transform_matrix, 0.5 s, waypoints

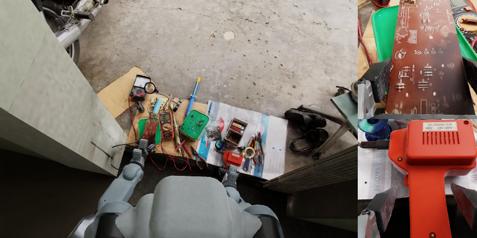R 306 -252 42, 62 -16 -77, -25 -97 0, 68. L 457 230 88, 80 -13 -59, -16 -99 1, 76. Camera 31 17 1516, 36 2 -93, 3 -100 -1
right matrix: 0.742 -0.246 0.624 0.306 -0.190 -0.969 -0.156 -0.252 0.643 -0.003 -0.766 0.042; gripper: 0.068
left matrix: 0.584 -0.156 0.796 0.457 -0.085 -0.988 -0.131 0.230 0.807 0.009 -0.590 0.088; gripper: 0.076

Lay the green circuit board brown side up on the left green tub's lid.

right matrix: 0.749 -0.231 0.621 0.309 -0.180 -0.973 -0.145 -0.253 0.637 -0.003 -0.771 0.022; gripper: 0.026
left matrix: 0.586 -0.155 0.796 0.456 -0.086 -0.988 -0.129 0.230 0.806 0.007 -0.592 0.073; gripper: 0.101
